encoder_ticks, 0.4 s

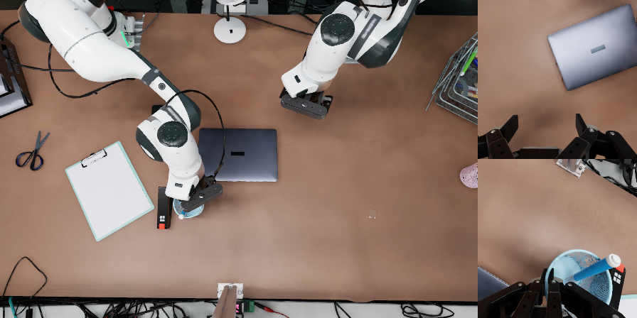R joints 17 51 23 -74 -30 134 18, 688 -98 109, 26 7 -96, 49 -87 7, 7. L joints -33 -1 -2 -129 -1 128 -14, 419 225 224, 0 0 -100, -36 -93 0, 88. Camera 858 28 1039, -31 0 -95, -1 100 0
2239,2630,2306,1211,1703,3574,2252,7,1671,2032,2028,580,2038,3502,1883,88

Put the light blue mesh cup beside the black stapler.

2266,2667,2275,1231,1674,3608,2279,0,1671,2032,2028,580,2038,3502,1883,89
